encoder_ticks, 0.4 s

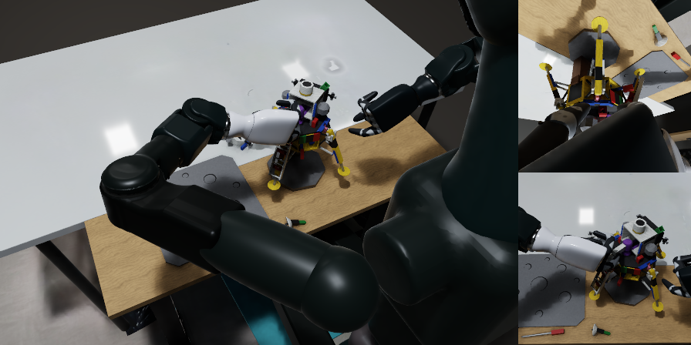R joints -96 -68 109 -31 -99 0 -16, 366 -105 237, 48 45 -75, -64 77 4, 31, tips -29 55 215, -22 102 208, -28 67 143, -46 80 131, -69 89 130. L joints -75 44 -80 12 114 8 65, 438 5 232, 35 -79 -50, -88 -46 10, 12, tips 9 78 217, 3 111 213, 16 73 153, 34 84 140, 58 94 142. Camera -140 383 901, 56 -28 -78, -45 -89 0
957,1271,3291,1696,922,2043,1862,31,-29,55,215,-22,102,208,-28,67,143,-46,80,131,-69,89,130,1197,2549,1137,2185,3344,2135,2782,12,9,78,217,3,111,213,16,73,153,34,84,140,58,94,142

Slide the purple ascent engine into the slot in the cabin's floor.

957,1271,3291,1696,922,2043,1862,36,-30,56,214,-22,101,208,-28,67,143,-46,80,131,-69,89,130,1186,2536,1138,2201,3338,2126,2789,0,9,77,217,2,111,213,16,73,153,34,84,140,58,94,142
